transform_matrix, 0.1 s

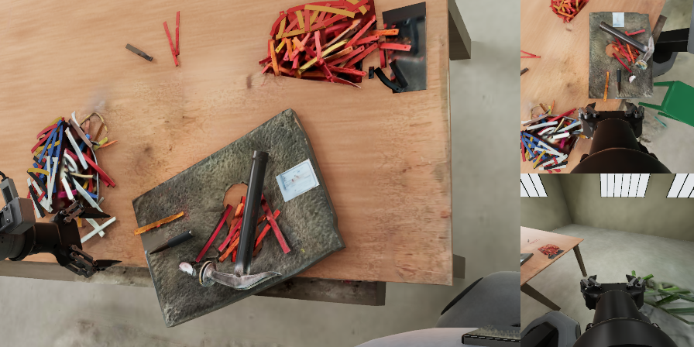R 297 -458 254, 76 28 -59, 37 -93 2, 90. L 196 691 90, 7 -16 -99, -90 -44 1, 90. Camera 145 -39 874, 18 48 -86, 5 -88 -47
right matrix: 0.538 0.365 0.759 0.297 0.230 -0.931 0.285 -0.458 0.811 0.021 -0.585 0.254; gripper: 0.090
left matrix: 0.431 -0.900 0.068 0.196 -0.886 -0.436 -0.158 0.691 0.172 0.008 -0.985 0.090; gripper: 0.090

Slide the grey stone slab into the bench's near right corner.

left matrix: 0.430 -0.900 0.071 0.193 -0.886 -0.436 -0.159 0.696 0.174 0.005 -0.985 0.090; gripper: 0.089
